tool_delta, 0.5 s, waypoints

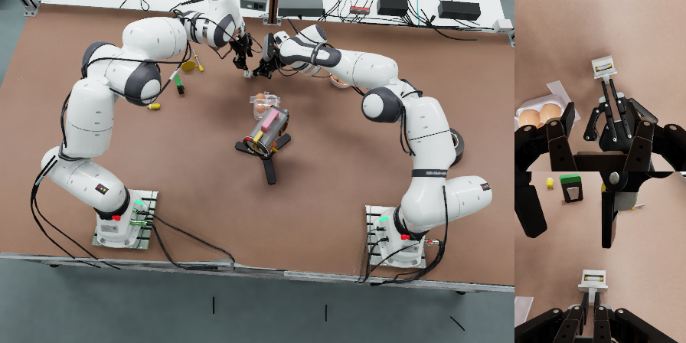R 9 1234 947, -70 71 4, 5 0 100, 11. L -26 1145 932, 26 97 2, 30 -10 95, 64. Camera 1276, 1 93 36, 100 -1 0

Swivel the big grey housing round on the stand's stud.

R525444388529499470489 L455438428498504541524
